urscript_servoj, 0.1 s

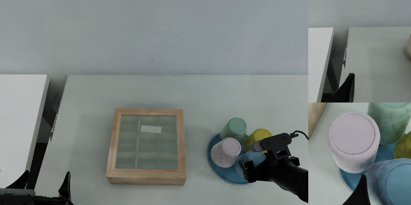R joints -6 53 -22 25 33 -40, 219 -274 122, 55 16 -82, 26 -96 -1, 71. L joints 0 0 1 -8 22 7, 174 286 156, 94 -2 -33, -4 -100 -5, 100. Camera 3 5 763, 55 0 -84, -1 -100 -1
servoj([-0.0979, 0.9317, -0.3844, 0.4363, 0.5723, -0.6999]) # right
rq_move(73) # right
servoj([-0.0005, -0.0002, 0.0161, -0.1473, 0.3904, 0.1173]) # left
rq_move(0) # left

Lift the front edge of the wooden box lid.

servoj([-0.1108, 0.9159, -0.4087, 0.4175, 0.6113, -0.6881]) # right
rq_move(71) # right
